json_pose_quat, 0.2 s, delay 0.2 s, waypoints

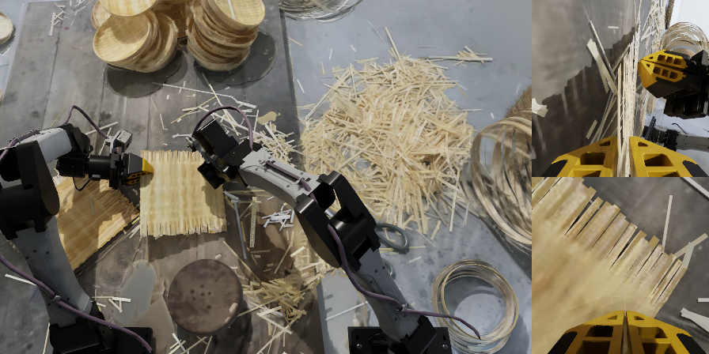R 415 104 98, 37 36 -86, 70 -71 0, 0. L 392 262 123, 9 -92 -37, 11 -36 93, 5. Camera -29 -39 984, 43 1 -90, 1 -100 -1
{"right": {"position": [0.415, 0.104, 0.098], "rotation": [0.101, -0.890, -0.368, -0.249], "gripper": 0.000}, "left": {"position": [0.392, 0.262, 0.123], "rotation": [0.561, 0.825, 0.070, 0.008], "gripper": 0.005}}

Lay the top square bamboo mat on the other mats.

{"right": {"position": [0.392, 0.087, 0.157], "rotation": [0.102, -0.893, -0.364, -0.245]}, "left": {"position": [0.403, 0.259, 0.166], "rotation": [0.577, 0.815, 0.050, 0.037], "gripper": 0.000}}
